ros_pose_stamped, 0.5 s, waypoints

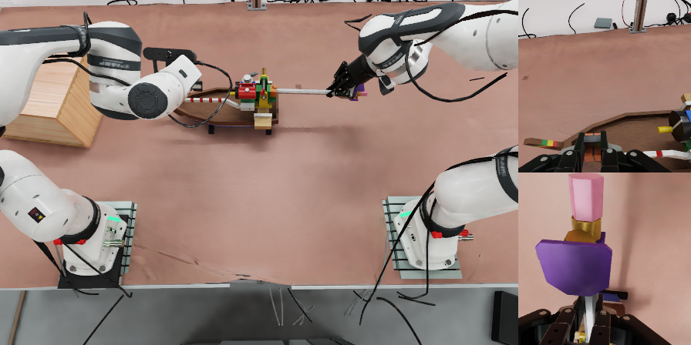R 404 -239 163, 4 53 -85, -100 3 -3, 17. L 368 219 272, 70 1 -72, -4 -100 -5, 20. Camera -225 8 1027, 37 -1 -93, -2 -100 0
right_pose: {position: {x: 0.4043, y: -0.2388, z: 0.1631}, orientation: {x: -0.671, y: 0.688, z: 0.182, w: 0.207}}
right_gripper: {position: 0.0167}
left_pose: {position: {x: 0.3682, y: 0.2193, z: 0.2722}, orientation: {x: -0.927, y: 0.030, z: -0.375, w: 0.017}}
left_gripper: {position: 0.0205}

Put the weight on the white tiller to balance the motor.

right_pose: {position: {x: 0.4041, y: -0.2393, z: 0.1630}, orientation: {x: -0.670, y: 0.689, z: 0.184, w: 0.207}}
right_gripper: {position: 0.0003}
left_pose: {position: {x: 0.3671, y: 0.2138, z: 0.2478}, orientation: {x: -0.923, y: 0.018, z: -0.384, w: -0.012}}
left_gripper: {position: 0.0000}
